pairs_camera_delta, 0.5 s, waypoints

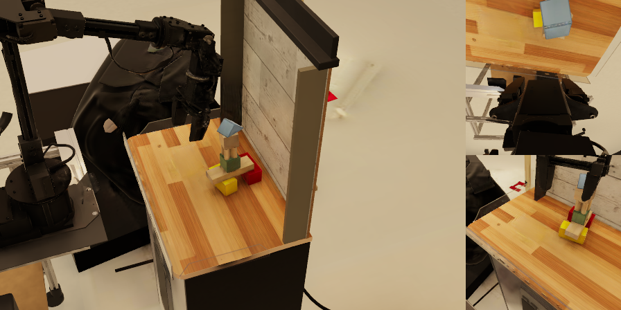R -79 -49 981, -20 86 47, 55 49 -68, 52. Camera 758, 0 -76 -65

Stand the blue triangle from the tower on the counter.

position x=+38 y=-25 z=+2 rotation rx=+6.9 ry=-0.4 rz=-7.6
